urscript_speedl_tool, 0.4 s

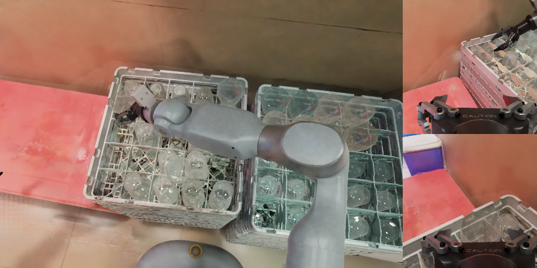R -251 830 438, -60 64 48, 62 0 78, 100. L -560 723 206, 52 59 62, 79 -5 -62, 101. Camera 1667, 0 93 37, 100 0 0

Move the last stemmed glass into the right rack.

speedl(in_tool([-0.004, 0.007, 0.077, 0.00, 0.00, 0.00]), a=5) # right
rq_move(0) # right
speedl(in_tool([0.000, 0.000, 0.000, 0.00, 0.00, 0.00]), a=5) # left
rq_move(0) # left
